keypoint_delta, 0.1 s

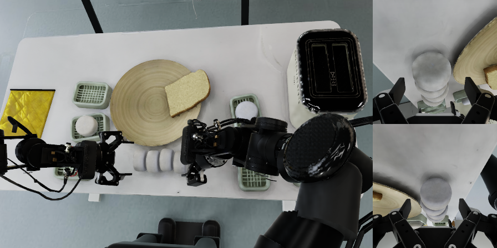R -123 800 167, -58 81 6, -9 1 -100, 87. L -281 799 176, 58 80 13, 8 -22 97, 87. Camera 863, -14 94 32, 99 15 0

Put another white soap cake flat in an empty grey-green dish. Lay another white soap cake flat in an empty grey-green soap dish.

R493521500501501500501500500 L508522500501498504499500495
